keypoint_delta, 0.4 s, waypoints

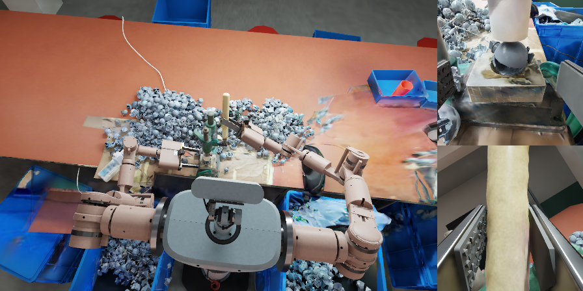R 48 932 651, -88 -37 31, 8 52 85, 29. L -87 1184 586, 97 25 -2, -2 -1 -100, 82. Camera 1259, 2 87 49, 100 -2 0

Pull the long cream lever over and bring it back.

R501508511503513529500513501 L500500500500500500500500500
